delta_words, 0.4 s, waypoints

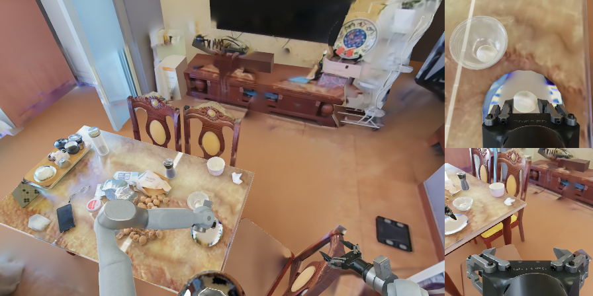R 440 962 368, -34 58 74, 91 0 42, 102. L -61 1210 571, 5 94 35, 97 4 -23, 44. Camera 1263, 1 73 68, 100 -1 0

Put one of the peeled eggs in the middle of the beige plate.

L left 1 down 9 near 2 tipaway 0 close 5
